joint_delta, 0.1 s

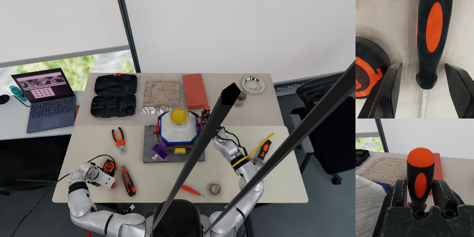R joints -71 -60 59 12 88 13 -16, 467 -130 210, 93 28 -24, 28 -96 -6, 26. L joints -37 80 -45 41 12 -49 -63, 219 348 13, 0 -6 -100, -91 41 -2, 41. Camera -2 0 981, 49 -1 -87, -1 -100 0

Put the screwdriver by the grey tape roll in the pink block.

R500500500500500500500474 L500495498507505498503494
